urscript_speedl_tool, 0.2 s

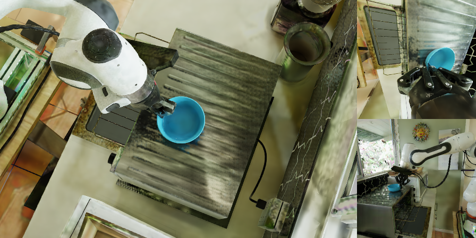R -49 1087 284, 26 96 -11, 90 -28 -35, 9. Camera 1372, 0 97 24, 100 0 0

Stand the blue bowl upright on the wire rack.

speedl(in_tool([0.000, 0.000, 0.000, 0.01, 0.02, -0.02]), a=5)
rq_move(254)
